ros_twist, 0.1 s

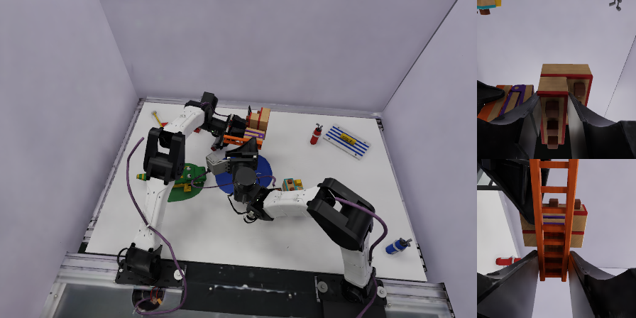R 382 27 210, 99 10 1, -1 0 100, 31. L 467 35 173, -14 -96 -26, 99 -14 0, 31. Camera -135 50 882, 56 2 -83, 7 -100 3

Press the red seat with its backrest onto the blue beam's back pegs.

right_twist: {linear: {x: 0.008, y: -0.008, z: -0.002}, angular: {x: 0.00, y: 0.00, z: 0.00}}
right_gripper: {position: 0.000}
left_twist: {linear: {x: 0.000, y: 0.000, z: 0.000}, angular: {x: 0.00, y: 0.00, z: 0.00}}
left_gripper: {position: 0.000}
